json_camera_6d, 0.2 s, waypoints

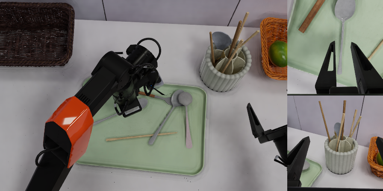R 286 12 727, -33 -91 25, 94 -32 10, 96. L -45 22 904, 4 29 96, 41 87 -28, 22. Camera 925, 0 -33 -94
{"right": {"position": [0.286, 0.012, 0.727], "rotation": [0.010, -0.264, -0.964, 0.943, -0.320, 0.097], "gripper": 0.096}, "left": {"position": [-0.045, 0.022, 0.904], "rotation": [0.912, -0.400, 0.087, 0.408, 0.869, -0.279], "gripper": 0.022}}

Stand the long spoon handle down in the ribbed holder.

{"right": {"position": [0.286, 0.012, 0.727], "rotation": [0.012, -0.268, -0.963, 0.942, -0.320, 0.101], "gripper": 0.096}, "left": {"position": [-0.045, 0.029, 0.923], "rotation": [0.914, -0.397, 0.090, 0.405, 0.870, -0.281], "gripper": 0.022}}
